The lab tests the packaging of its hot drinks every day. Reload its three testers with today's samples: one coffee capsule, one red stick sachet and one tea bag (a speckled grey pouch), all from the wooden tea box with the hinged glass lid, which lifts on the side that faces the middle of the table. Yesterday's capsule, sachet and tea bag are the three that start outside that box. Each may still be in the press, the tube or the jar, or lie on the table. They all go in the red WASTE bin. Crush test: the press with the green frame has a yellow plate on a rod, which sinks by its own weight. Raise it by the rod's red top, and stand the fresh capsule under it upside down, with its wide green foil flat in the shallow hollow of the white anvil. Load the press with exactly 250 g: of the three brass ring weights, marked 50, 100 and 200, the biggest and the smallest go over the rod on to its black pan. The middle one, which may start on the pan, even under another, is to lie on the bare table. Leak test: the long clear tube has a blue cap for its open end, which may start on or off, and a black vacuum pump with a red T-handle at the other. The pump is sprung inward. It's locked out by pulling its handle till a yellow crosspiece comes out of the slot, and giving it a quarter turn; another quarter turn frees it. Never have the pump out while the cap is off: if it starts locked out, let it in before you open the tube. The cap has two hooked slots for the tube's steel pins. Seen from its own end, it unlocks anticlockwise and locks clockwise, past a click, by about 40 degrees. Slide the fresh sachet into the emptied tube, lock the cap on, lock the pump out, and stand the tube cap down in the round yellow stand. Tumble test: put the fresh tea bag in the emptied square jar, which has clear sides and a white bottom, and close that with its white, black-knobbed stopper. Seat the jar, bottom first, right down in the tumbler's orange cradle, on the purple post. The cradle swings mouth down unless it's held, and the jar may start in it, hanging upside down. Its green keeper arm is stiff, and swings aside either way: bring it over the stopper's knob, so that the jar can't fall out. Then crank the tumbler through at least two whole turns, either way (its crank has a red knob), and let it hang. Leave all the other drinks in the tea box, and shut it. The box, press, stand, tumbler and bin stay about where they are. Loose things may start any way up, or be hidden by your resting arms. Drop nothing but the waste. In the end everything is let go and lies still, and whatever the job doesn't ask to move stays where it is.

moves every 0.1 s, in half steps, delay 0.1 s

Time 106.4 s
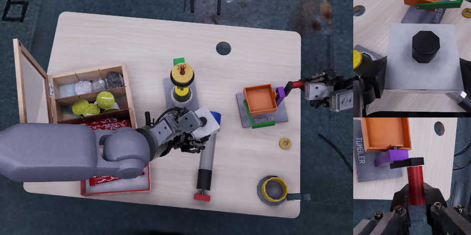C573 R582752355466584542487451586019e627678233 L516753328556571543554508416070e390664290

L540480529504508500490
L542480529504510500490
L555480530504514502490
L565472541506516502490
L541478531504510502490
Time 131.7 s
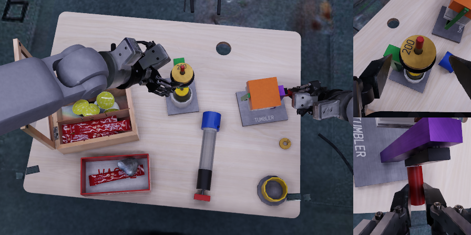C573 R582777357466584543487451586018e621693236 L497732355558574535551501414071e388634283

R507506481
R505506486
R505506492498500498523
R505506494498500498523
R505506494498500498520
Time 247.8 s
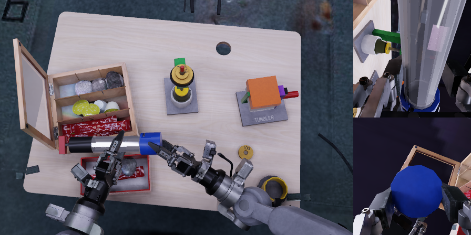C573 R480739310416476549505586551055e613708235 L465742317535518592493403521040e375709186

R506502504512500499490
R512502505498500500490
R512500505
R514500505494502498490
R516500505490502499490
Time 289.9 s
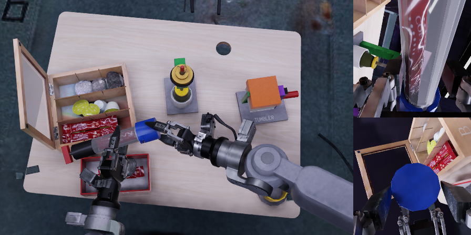C573 R480739317414535538528593477067e620687245 L463744321515510598472405514040e406724169

L504502498
L506502498
L506502498
L506500498
L506500498
L506500498
L506500498
L506500498
L504500498
hold
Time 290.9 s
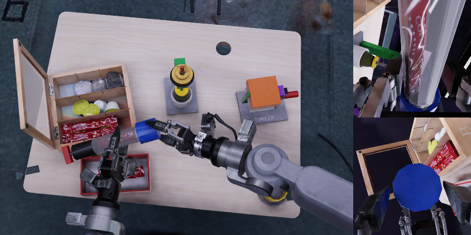C573 R480739317414535538528593477070e620687245 L463744321515510598472405514040e405724170

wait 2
R523494506 L499496508503500508490
R547488510 L493492515503502518490
R556484522500508498471 L486488525504502528490
R548482524498512498471 L480482530507502534490
R522484518492522501478e506512473 L481476534509504535490
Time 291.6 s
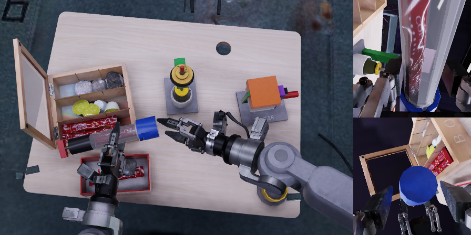C573 R488737319415535539527593475056e623684241 L461743324515511598487402512040e402725173

R506488522490532503493e498530480 L481478534507504538490
R491486509488532505500 L479478536507504538490e482506530
R489488509486532503500 L481476536509504535490e488508525
R489486509488532503500 L477478534509502535490
R487486509488532505500e472564500 L479480534507502538490
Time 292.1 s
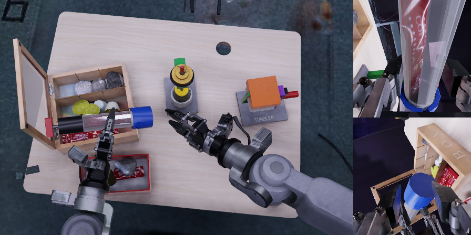C573 R490735326430540559517590459042e622689238 L457738332515509598521402506040e395726182

R487486509486532505500e464578499 L479480536507502538490
R487484511487532507500 L481478536509504537490
R487484507492524505500 L479478534507504538490
R488490503494516502500e464552505 L477482534507502538490e478496532
R492494501496508502500e473548488 L479476536509502535490e482496532
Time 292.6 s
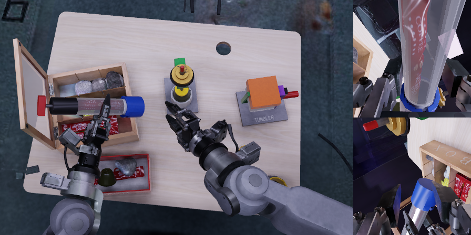C573 R489733329447545572502585448042e615702241 L452734340516509598554416499040e387724192

R494494498 L477480536507502536490
L475478536507504538490
Re489526483 L477478536507504538490
Re484534477 L475478536509502537490
R498498498 L477478536509502537490e482490532
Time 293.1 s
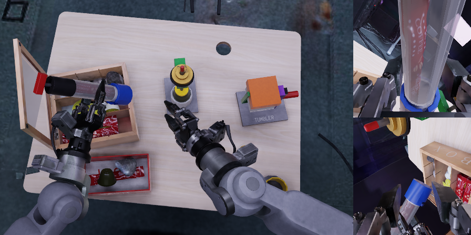C573 R489733330449546573500585447042e611709238 L448729348517508598579439492040e380721201

L477482534507502538490e482490532
Re485528483 L475480536507502536490
R498496500e480536478 L475478536509502537490
R498498500 L475478536509502537490
R498498500 L477482534509502535490
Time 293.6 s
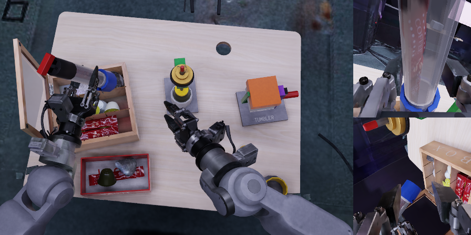C573 R488733329448546572500585447042e608715234 L443724356517508598594470486040e375717209

Re485524485 L477480534509502537490
Re480528482 L484490529509502537490
L488494525511502535490e494494523
L499512516509502535490e501502516
L505520512509502535490
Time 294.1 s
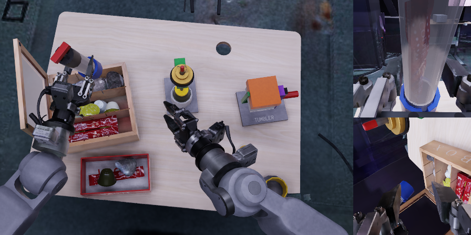C573 R488733329448545572500585447042e605719231 L441722363518506598598505481040e371713216

Re485520485 L514528505509502535490
Re483524483 L514532503509502537490
L518534501507502536490
L516534501507502536490
L518532501509502535490
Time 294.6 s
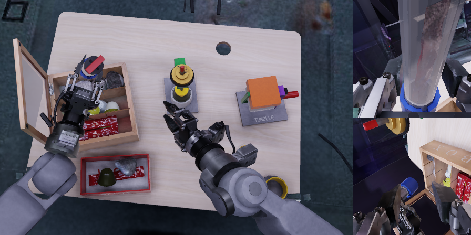C573 R488733329448545573500585447042e603722229 L445729363520505598590540480040e371714220

Re489514489 L518532503509502535490e513514511
Re485518487 L518532503509502535490
L518532503509502533490
L518534503509502535490
L518532501509502535490
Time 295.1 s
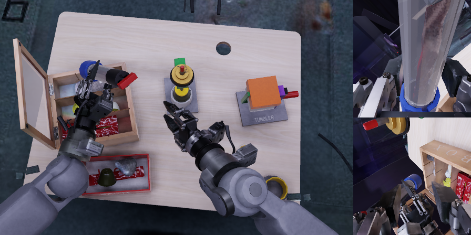C573 R488733329448545573500585447042e601724227 L451738363521504598570569482040e373716224

L516532501509502533490
Re487514487 L516528503509502531490
Re483518485 L510518503506502522490
L508514503505502516490
L506512504505500518490
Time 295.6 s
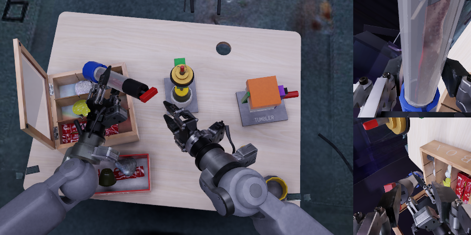C573 R488733329448545572500585447042e599726226 L456745362523504597549586485040e375718228

L506512502503500516490
L506506502505502512490
Re487512489 L502506504505500510490e508510497
Re485514487 L502506504503500510490e510512497
L502508502503500508490
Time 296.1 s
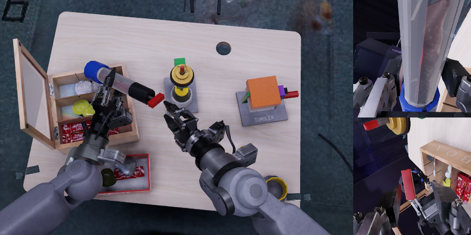C573 R488733329448545573500585447042e598727225 L458748362524504597538592487040e376719229

L500506504505500510490
L500504502502500506490
L498498504
Re494506495 L496496504
Re494506495 L496494504
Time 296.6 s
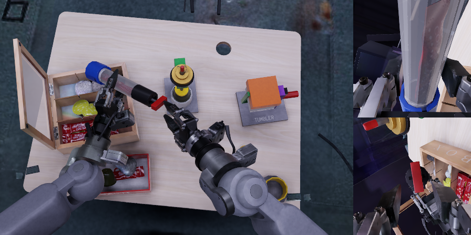C573 R488733329448545573500585447042e597728224 L459750362524504597533594488040e377720229

L496496502
L496496502
L496496504
L496496504
L496496502
L498496502
L498496502
L496494502
L496494502
L496494502
L496496504
L496496504
R493508511504498496500 L496496502
R487516519507498493500 L498496502
R489512513506498496500 L498496502
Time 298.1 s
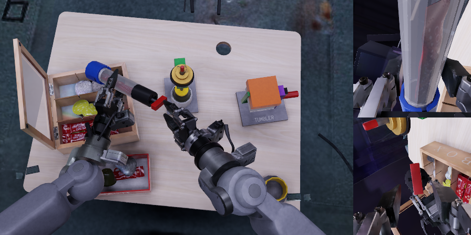C573 R488734331449545573502586448042e596729224 L459750362524504597533594488040e377720230

R489510511 L496496502
R489508515e480512506 L498496502
R489508515e480512504 L498496502
R493506509 L498496502
R495506508 L498496502
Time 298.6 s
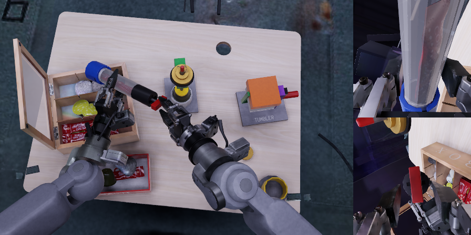C573 R485736334449544573503586450042e592731226 L459750362524504597533594488040e377720230

R493504511 L498496502
R491504513 L498496502
R491504511
R495502506502500498460
R498498502502500498460
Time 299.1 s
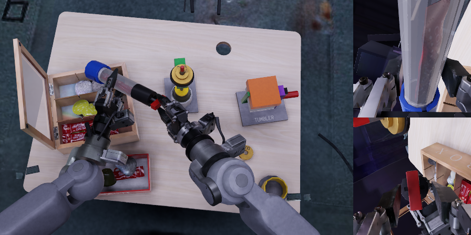C573 R484738336449545573503586450037e591732227 L459749362524504597533594488040e377720230

R498498500500500500470
R500500498500500500488
R500500498500500500487
R500500498500500500487
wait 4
R513496491
R527490482
R536486475
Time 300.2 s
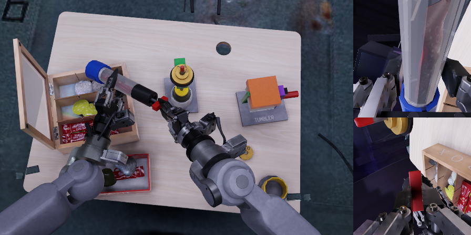C573 R485737335449544574504587451014e592731227 L459749362524504597533594488040e377720230

R536486477
R525492484
R519494486
R521494486
R519494488
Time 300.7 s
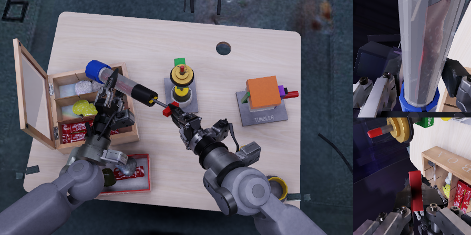C573 R491734331449544574504587451014e598728222 L459749362524503597533594488040e377720230

R511498493506496496490
R506500498513494491490 L492504503
R504502500521492484490e513492485 L490506505
R504502500525488482490e515490483 L488506505
R504504500526488480490 L488506503
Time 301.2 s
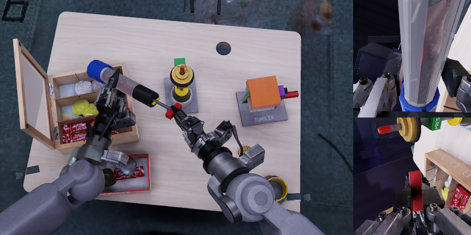C573 R493733330448539576513592462014e602726218 L460748362525503597534593489040e377720230

R504504500528488480490 L488508503
R504504502528488480490 L488508503
R506506502528488480490 L490508503
R504504502528488480490 L490508503
R504506502528488480490 L490508503
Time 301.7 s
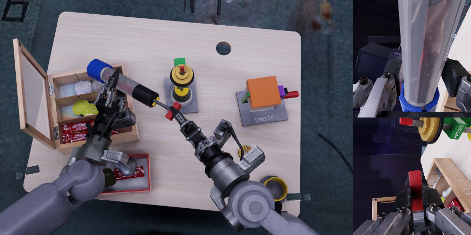C573 R493733329445527579533594491014e607721216 L460748362525503597534594489040e377720230

R504504502528486480490 L488508503
R506504502528486480490 L490508503
R506504504528488480490e512488495 L490508503
R504506504528488480490e508492495 L488510503
R504506504528488480490 L488510503
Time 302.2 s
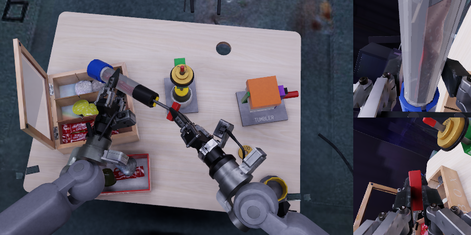C573 R493733329439516577549585521014e611717215 L460748362525503597534594489040e377720230

R506504504528488480490 L490508503
R506504504528488480490 L490508503
R506504504528488480490 L490508503
R506504504528488480490 L488508503
R506504504528488480490 L488508503
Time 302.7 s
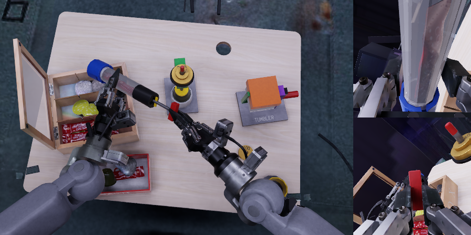C573 R493733329432507573558566548014e613714216 L460748362525503597533594489040e377720230

R506504504528488480490 L488508503
R506502505528488480490 L488508503
R506502505521492484490 L488508503
R504502506515494489490e500500502 L488506505
R501504508509498493490e494508500 L488506505
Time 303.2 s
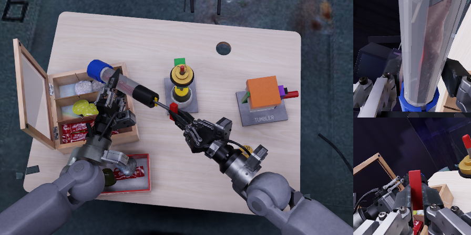C573 R493733329425503566561543567014e615712218 L460748362525503597533594489040e377720230

R497506512 L488508503
R493508513 L490506503
R491508513 L492504503
R493506513 L494504502
R497504508500500500523 L494504500
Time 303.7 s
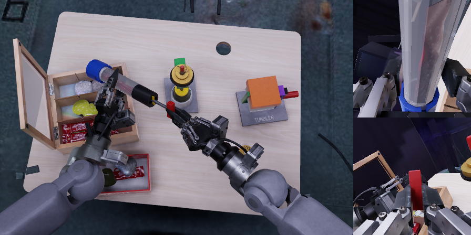C573 R491734331425502566561540568014e613714219 L459749362524503597533594489040e377720230

R500504504500500500523
R502502504500500500520
R500500504500500500508 L506504498
L506504498
L506504498
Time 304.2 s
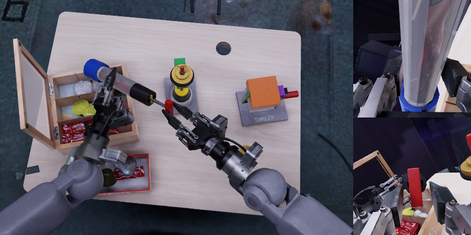C573 R491735331425502566561540568036e613714220 L458749363523503597533594489040e377719230

L506502496
L506502496
L506502498
L506502498
L506502498
L506502498
L506502498
L504502498
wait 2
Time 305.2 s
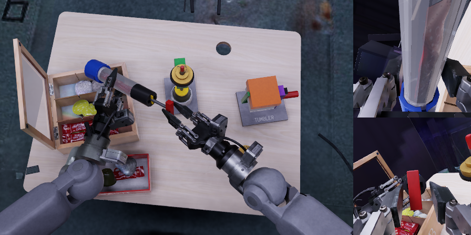C573 R491735332425502566561540568036e613714219 L458749362523503597533594489040e377720230

hold
R519492486
R536484475
R558488473500496494540 L517496485496502498490
R566496477499492488540 L532490469492506495490
R555500490501496488540 L530488474494506495490
R554506494501494486525 L532486469491506493490
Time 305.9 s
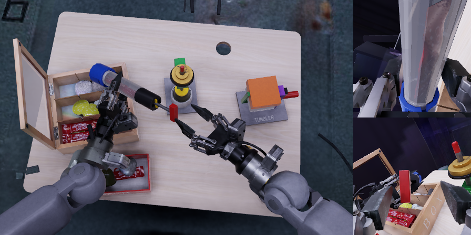C573 R502733327423506563561538570070e621704215 L462749359526506596535593485040e376719229

R561510491499488484513 L543486458485508491490e500504480
R578512500500490480505 L554478451485510489490e502506476
R580512502500490480500 L552474454487508487490
R576512498498490480500 L554476451487508487490
R578512500500490480500e515458485 L554476451485510489490
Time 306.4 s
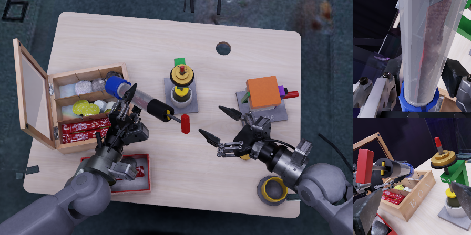C573 R518735325418518555557530576088e627690212 L474746348534516593540587470040e376720225

R550506500501494488500e507480487 L536484469491506493490
R552510502499496488500 L534484469491506493490e509512485
R560514493499490484500 L545488458487508491490e515516481
R578512500500490480500 L556478451487510487490
R552506504501494488500 L534484471491506493490
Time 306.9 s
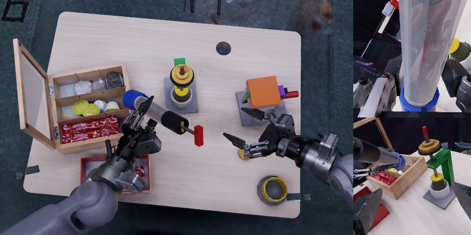C573 R532738323417529547554523581088e630682210 L485743338542523588544579458040e378722223

R552506502501494488500 L536490473491506493490
R562512495499490484500 L549492464487508491490
R578512500498490480500 L563488455485510487490e531530485
R550506504501496488500 L540488473491506493490e527524482
R550504504501496488500 L536496475491504493490
